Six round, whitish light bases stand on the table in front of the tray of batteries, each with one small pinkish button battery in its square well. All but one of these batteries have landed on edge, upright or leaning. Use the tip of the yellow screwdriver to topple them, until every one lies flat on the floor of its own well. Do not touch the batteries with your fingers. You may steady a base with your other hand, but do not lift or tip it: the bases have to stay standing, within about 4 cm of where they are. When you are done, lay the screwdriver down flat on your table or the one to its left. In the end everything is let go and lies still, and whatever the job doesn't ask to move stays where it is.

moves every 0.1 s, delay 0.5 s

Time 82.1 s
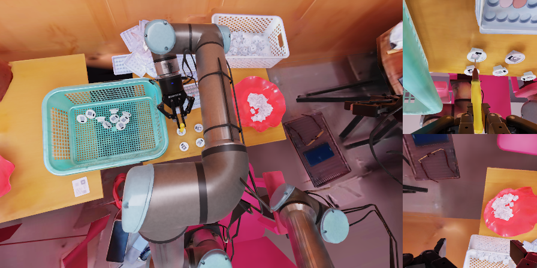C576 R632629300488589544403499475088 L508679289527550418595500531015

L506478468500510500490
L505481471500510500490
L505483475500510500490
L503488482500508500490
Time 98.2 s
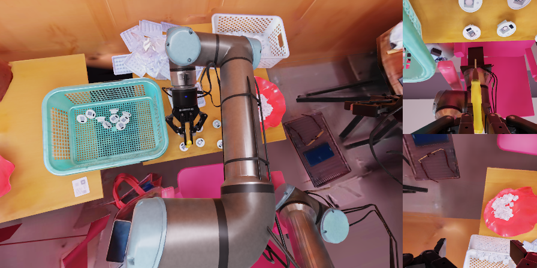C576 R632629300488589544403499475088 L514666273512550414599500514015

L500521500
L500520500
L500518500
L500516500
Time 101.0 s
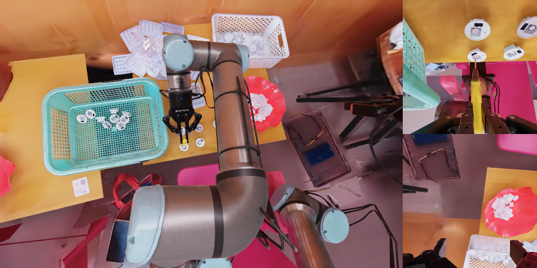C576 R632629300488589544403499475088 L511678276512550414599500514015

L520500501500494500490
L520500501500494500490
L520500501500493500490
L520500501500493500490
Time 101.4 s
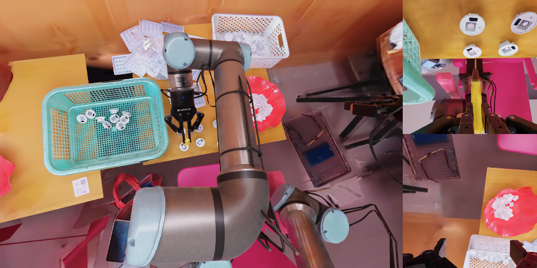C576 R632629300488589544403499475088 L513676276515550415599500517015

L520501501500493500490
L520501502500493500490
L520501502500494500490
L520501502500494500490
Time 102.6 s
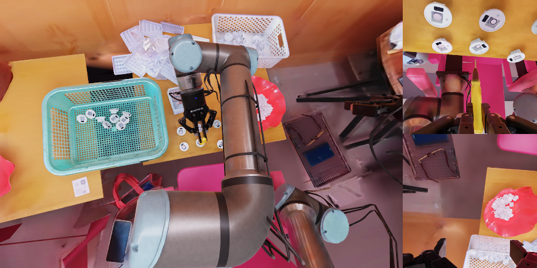C576 R632629300488589544403499475088 L527675277529550418595499533015

L539477503500494500490
L540476503500493500490
L535479502500493500490
L531482502500493500490
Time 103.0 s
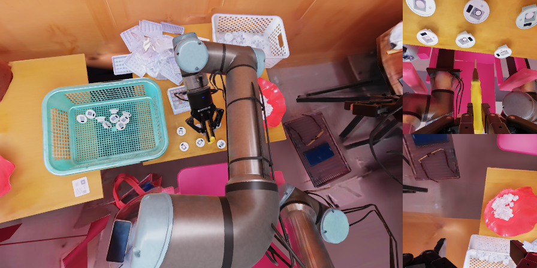C576 R632629300488589544403499475088 L533673277532550420593500537015

L522487501500495500490
L514492501500497500490
L508496501
L504498500
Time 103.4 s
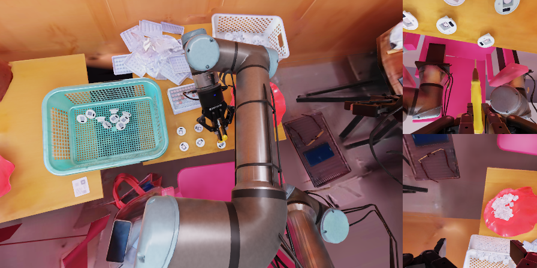C576 R632629300488589544403499475088 L544667278537550422590500543015

L502499500
hold
hold
hold
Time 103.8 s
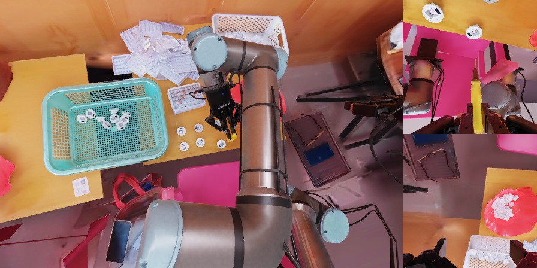C576 R632629300488589544403499475088 L549663278541550424588500547015

hold
L500505500
L500511500
L500516500
L500520500
L500522500
L500523500
L500523500
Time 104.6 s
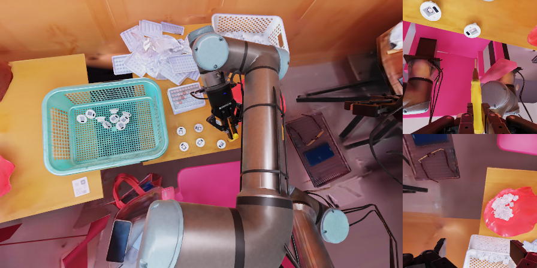C576 R632629300488589544403499475088 L550663278541550424588500547015

L500524500
L500524500
L500524500
L500523500
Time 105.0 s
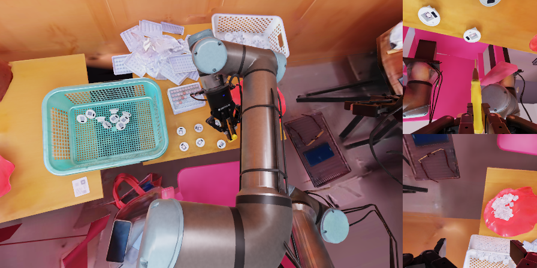C576 R632629300488589544403499475088 L550667278541550424588499547015

L500522500
L500520500
L500519500
L499516500
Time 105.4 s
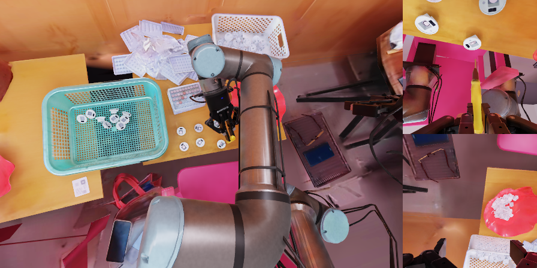C576 R632629300488589544403499475088 L550671278541550424588499547015

L499514500
L498510501
L498508501
L496505502
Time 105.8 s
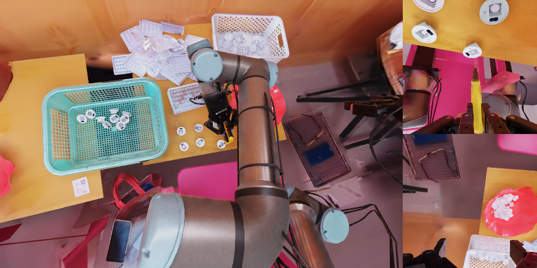C576 R632629300488589544403499475088 L550677278541550424588499547015

L495504502
L495503502
L495502503
L497500502
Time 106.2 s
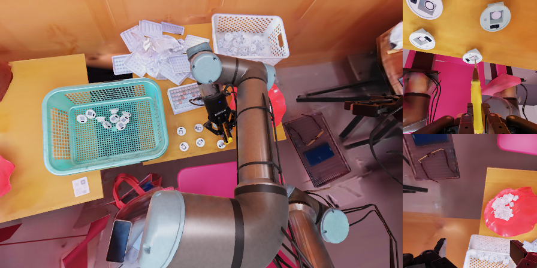C576 R632629300488589544403499475088 L550680278541550424588499547015

L498499501
L499497500
L500495499
L500493499
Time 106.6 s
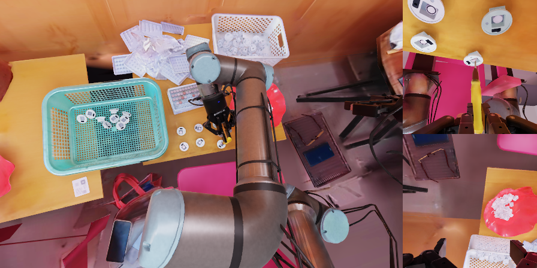C576 R632629300488589544403499475088 L550681279541550424588500547015

L500492500
L499492501
L497494502
L495497503
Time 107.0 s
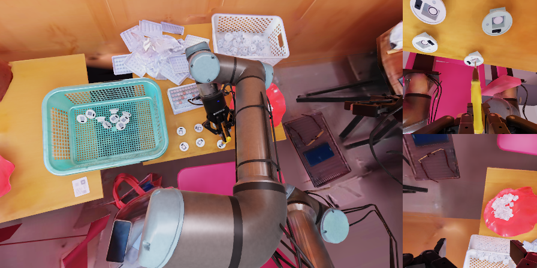C576 R632629300488589544403499475088 L549680279541550424588500547015

L493499504
L493502504
L493504504
L494505503
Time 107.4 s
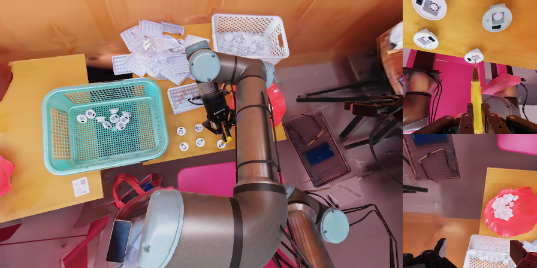C576 R632629300488589544403499475088 L549678279541550424588500547015

L496505502
L498504501
L500503500
L501502499
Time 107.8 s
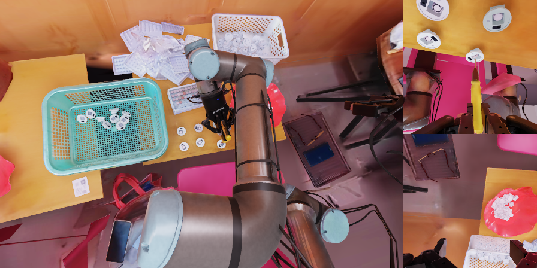C576 R632629300488589544403499475088 L548678280541550424588500547015

L503501498
L504501497
L506500496
L506500496
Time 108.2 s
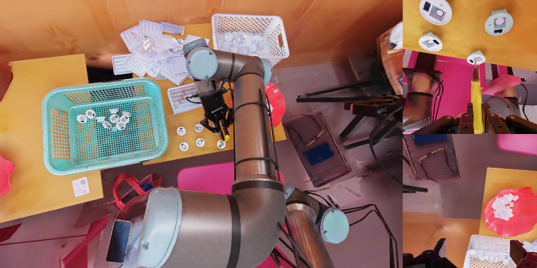C576 R632629300488589544403499475088 L548678280541550424588500547015

L507501496
L506502496
L506504496
L505504497
L503503497
L502499498
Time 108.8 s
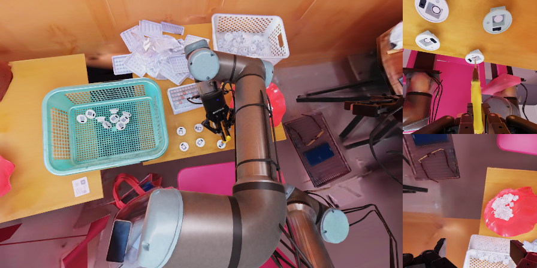C576 R632629300488589544403499475088 L549679279541550424588500547015

L500494499
L500491500
L500488500
L498484509506502503490
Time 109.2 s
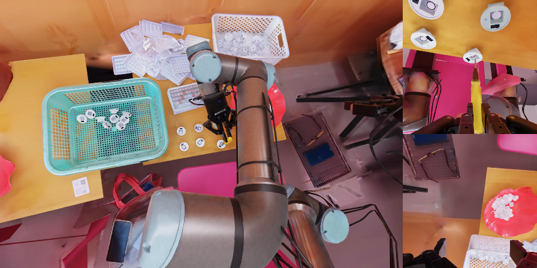C576 R632629300488589544403499475088 L550679279541550424588500547015

L496482518513504506490
L493479528519506509490
L492477535524507511490
L492479534526507512490
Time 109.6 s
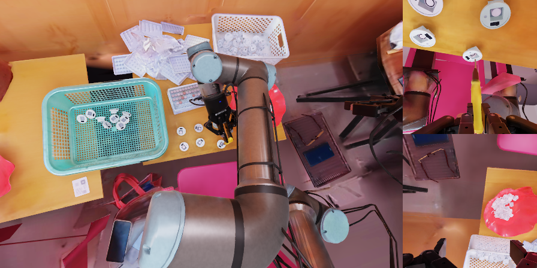C576 R632629300488589544403499475088 L551678278541550424588500547015

L493481531527508513490
L495486523521506510490
L497491515515504507490
L498495509508502504490
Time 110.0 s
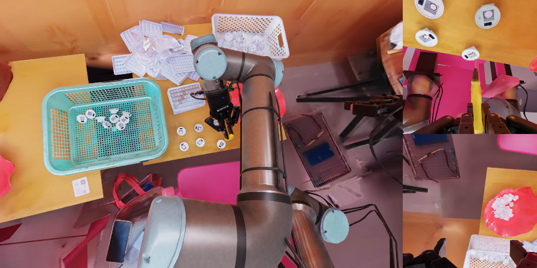C576 R632629300488589544403499475088 L550674282537558427590499545015

L499498504504501502490
L499500502
hold
hold
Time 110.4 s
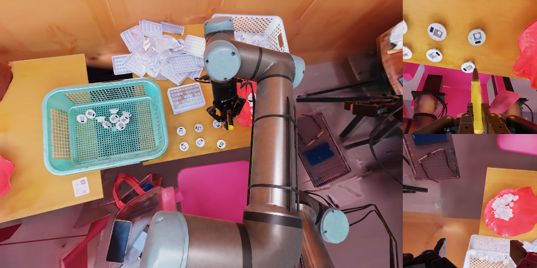C576 R632629300488589544403499475088 L548669289526575439592500539015

hold
hold
hold
L501498495495496497490
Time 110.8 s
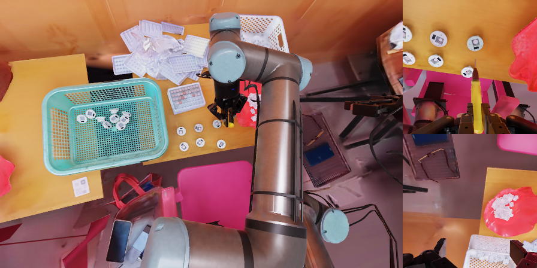C576 R632629300488589544403499475088 L548668291523579443593500538015

L502496490490492494490
L502497490490492494490
L503497488488490493490
L503498488487489492490
L503498489488490493490
L503493483487489492490
L504488477485488491490
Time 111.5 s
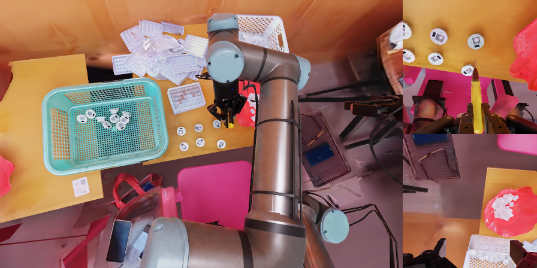C576 R632629300488589544403499475088 L548668290526577441592500540015

L505485474483486490490
L505484474481485490490
L504488481485488492490
L503492488490492494490
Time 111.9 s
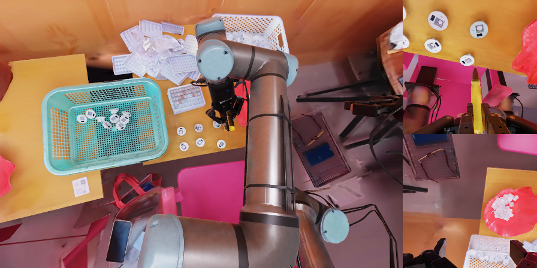C576 R632629300488589544403499475088 L549668287535569436588499548015

L501496494494495497490
L501498497497497498490
hold
hold
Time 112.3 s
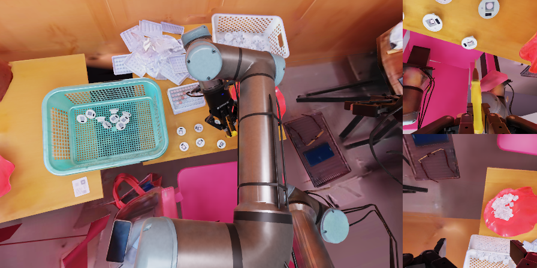C576 R632629300488589544403499475088 L550664281547557433582499557015

hold
hold
hold
hold
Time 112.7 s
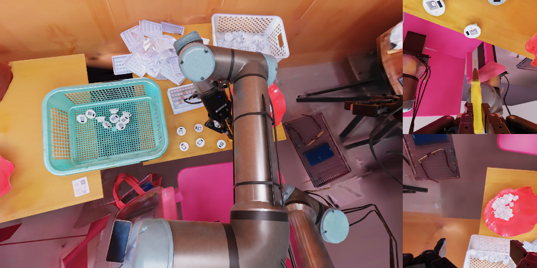C576 R632629300488589544403499475088 L550663279553551432579500561015

hold
L499506501
L499511501
L499516501
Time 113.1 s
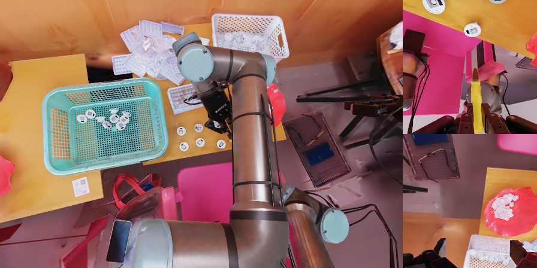C576 R632629300488589544403499475088 L550663278554550432578500562015

L500519500
L500521500
L500521500
L500522500
L500522500
L500522500
L500522500
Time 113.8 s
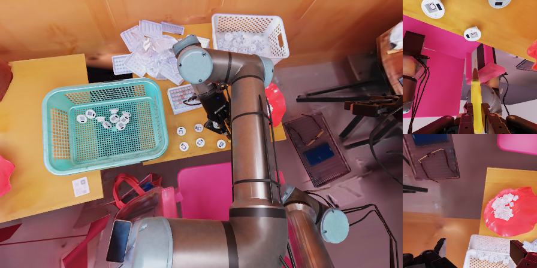C576 R632629300488589544403499475088 L550666279554550432578500562015

L500521500
L500520500
L500519500
L500517500
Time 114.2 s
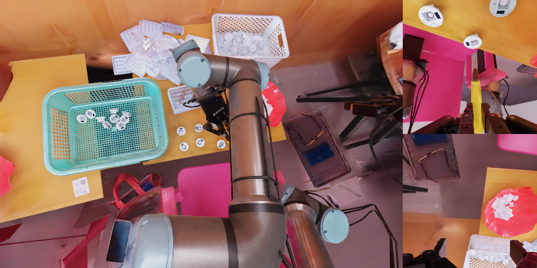C576 R632629300488589544403499475088 L550671279554550432578500562015

L500514500
L499512500
L499508501
L498506501
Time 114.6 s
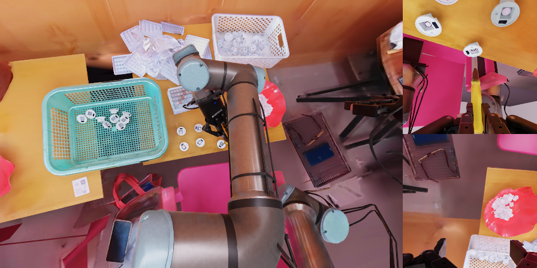C576 R632629300488589544403499475088 L550676279554550432578500562015

L497504502
L496502502
L496501503
L496500503
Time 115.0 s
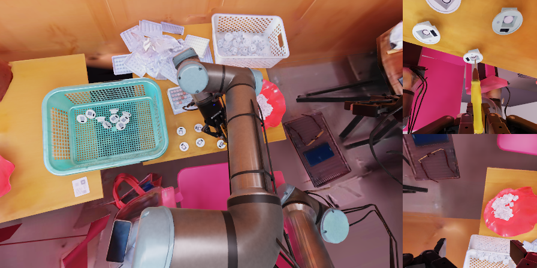C576 R632629300488589544403499475088 L550680279554550432578500562015

L497498502
L499497501
L500495500
L501493500
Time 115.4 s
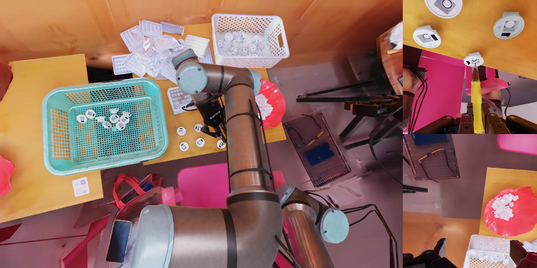C576 R632629300488589544403499475088 L550681279554550432578500562015

L501491500
L501490500
L499491501
L498492502
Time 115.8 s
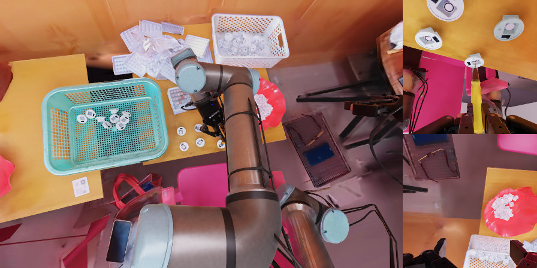C576 R632629300488589544403499475088 L549681279554550432578500562015

L496495503
L494497504
L494499504
L494502504
